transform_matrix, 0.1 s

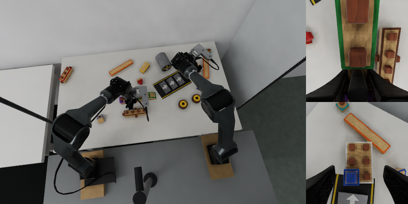R 467 -259 103, 27 -43 -86, -84 -54 0, 81. L 310 88 80, 13 -8 -99, -99 -5 -13, 31. Camera -46 -5 908, 37 -2 -93, -9 -100 -2
right matrix: 0.462 -0.844 0.271 0.467 -0.725 -0.536 -0.432 -0.259 0.510 0.003 -0.860 0.103; gripper: 0.081
left matrix: 0.040 -0.990 0.133 0.310 -0.996 -0.051 -0.079 0.088 0.085 -0.130 -0.988 0.080; gripper: 0.031

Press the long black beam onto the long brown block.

right matrix: 0.462 -0.844 0.271 0.467 -0.725 -0.536 -0.433 -0.259 0.511 0.003 -0.860 0.103
left matrix: 0.040 -0.990 0.138 0.291 -0.995 -0.051 -0.083 0.084 0.089 -0.134 -0.987 0.081; gripper: 0.000
